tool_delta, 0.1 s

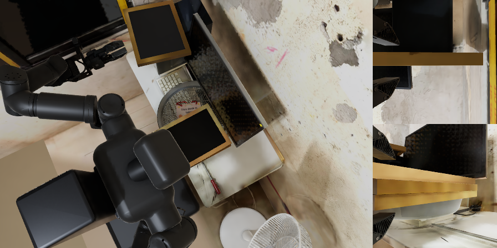R -43 1378 95, 43 -5 90, 0 100 5, 85. L -275 1118 598, 89 0 46, 0 -100 0, 55. Camera 1475, 0 98 22, 100 0 0

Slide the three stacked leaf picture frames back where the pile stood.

R499498507501500500501 L501499494500500500501
